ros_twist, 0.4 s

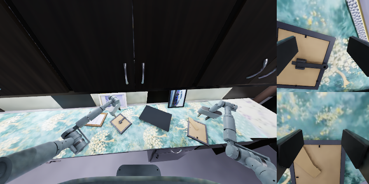R 607 -711 87, 20 -13 -97, -50 -87 1, 68. L 670 252 81, 17 3 -99, 89 -42 14, 88. Base. Camera 119 0 858, 77 0 -64, 0 -100 0

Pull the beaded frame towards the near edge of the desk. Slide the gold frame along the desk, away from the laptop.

right_twist: {linear: {x: 0.000, y: 0.000, z: 0.000}, angular: {x: 0.00, y: 0.00, z: 0.00}}
right_gripper: {position: 0.067}
left_twist: {linear: {x: -0.039, y: 0.324, z: -0.009}, angular: {x: 0.79, y: 0.15, z: 0.95}}
left_gripper: {position: 0.088}
cmd_vel: {linear: {x: 0.000, y: 0.000}, angular: {z: 0.000}}
